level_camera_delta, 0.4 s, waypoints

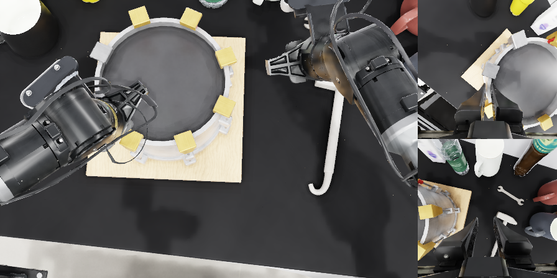R 144 655 276, -6 91 40, 98 -1 18, 31. L -141 665 178, -3 96 26, 75 -15 65, 9. Camera 800, 0 97 22, 100 0 0

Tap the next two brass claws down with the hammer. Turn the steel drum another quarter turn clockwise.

R383460519499439498501 L500500500501500499491
